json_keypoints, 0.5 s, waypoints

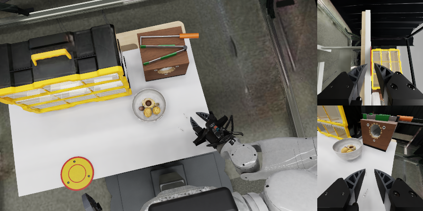R 261 -139 73, 73 36 -58, 45 -89 2, 25. L 66 336 1, 93 37 -1, 1 0 100, 28. Camera 155 31 1025, 19 -4 -98, -21 -98 0
{"right": {"points": [173.4, -182.6, 142.7, 250.9, -119.2, 72.9, 271.5, -159.8, 73.7]}, "left": {"points": [-45.7, 292.1, 2.2, 65.9, 336.5, 25.7, 65.6, 336.4, -22.7]}}

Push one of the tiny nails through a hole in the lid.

{"right": {"points": [148.8, -172.1, 114.8, 229.5, -112.0, 45.7, 247.6, -152.8, 45.9]}, "left": {"points": [-45.3, 291.9, 2.3, 66.3, 336.1, 26.1, 66.1, 336.0, -22.6]}}
